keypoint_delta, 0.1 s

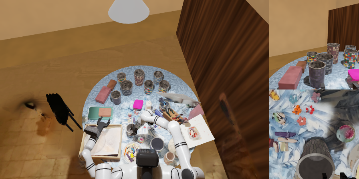R -39 1296 454, -34 94 -3, 27 7 -96, 32. L -257 1197 525, 29 28 92, 95 -1 -30, 62. Camera 1432, -1 83 56, 100 1 0

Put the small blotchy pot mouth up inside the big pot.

R501507501499499505502499496
